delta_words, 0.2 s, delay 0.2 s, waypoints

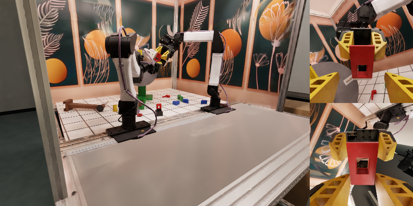R 27 -10 1061, -58 30 -76, 78 48 -40, 34. L 0 21 1048, 57 -32 76, 79 47 -40, 65. Camera 328, 0 26 96, 100 0 0

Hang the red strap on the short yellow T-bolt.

R right 0 tipaway 0 close 11 L right 9 up 2 away 14 tipaway 0 open 1
